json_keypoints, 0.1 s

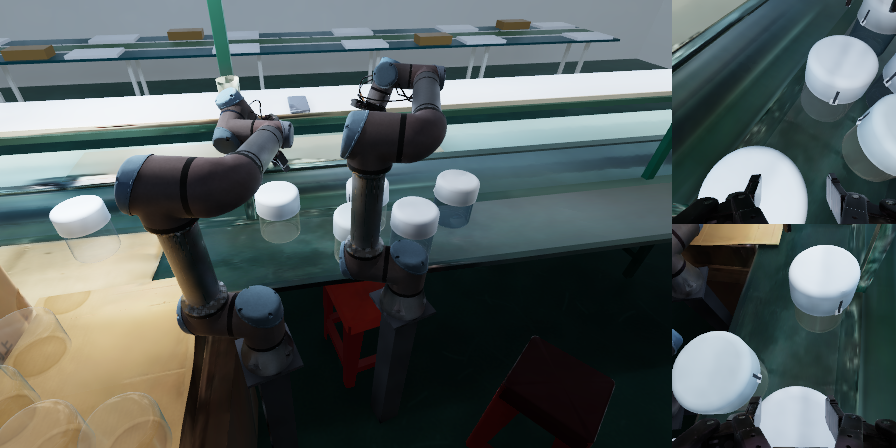R 439 -278 348, -9 40 -91, 99 -5 -12, 60. L 477 7 327, 9 -47 -88, -95 -29 6, 60. Camera -662 319 969, 72 -33 -61, -41 -91 0
{"right": {"points": [450.3, -325.9, 457.4, 399.4, -275.6, 353.0, 479.1, -279.9, 343.1]}, "left": {"points": [466.4, 64.3, 432.4, 439.2, -4.3, 329.8, 515.2, 19.1, 324.9]}}

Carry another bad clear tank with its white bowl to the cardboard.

{"right": {"points": [451.4, -339.6, 446.4, 400.1, -289.6, 342.3, 478.9, -293.9, 331.8]}, "left": {"points": [462.5, 45.2, 424.2, 433.1, -22.8, 321.7, 510.3, -1.3, 316.7]}}
